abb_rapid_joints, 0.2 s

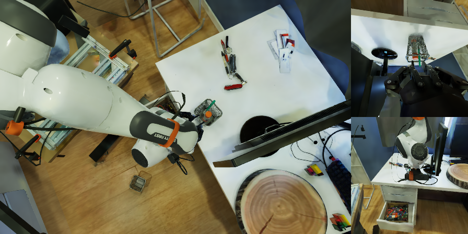R joints -16 25 30 -134 88 148 -144, 495 239 150, 18 74 -65, -96 27 5, 31. Camera 526 42 1038, -13 16 -98, 78 63 0
MoveAbsJ [-15.9,25.0,30.1,-133.9,88.0,147.9,-143.8], vmax, fine, tool0;
g_MoveTo 31.1;

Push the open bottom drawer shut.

MoveAbsJ [-18.8,23.0,28.3,-137.6,85.2,144.1,-139.0], vmax, fine, tool0;
g_MoveTo 30.1;
